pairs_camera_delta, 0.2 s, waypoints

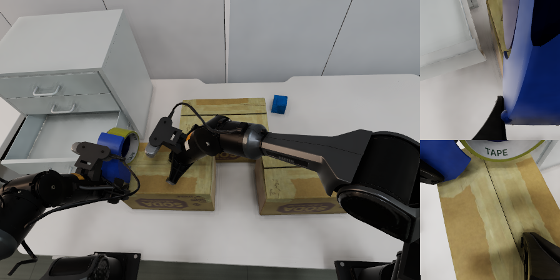R -95 50 608, -49 28 83, 34 -81 48, 0. L -239 110 575, 17 14 98, 96 19 -19, 58. Camera 705, -8 -53 -84

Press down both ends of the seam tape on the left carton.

R: position x=+4 y=+8 z=+9 rotation rx=-0.9 ry=+1.2 rz=-0.7 | L: position x=+2 y=-20 z=+15 rotation rx=-0.7 ry=+0.4 rz=-0.3 grip=-41
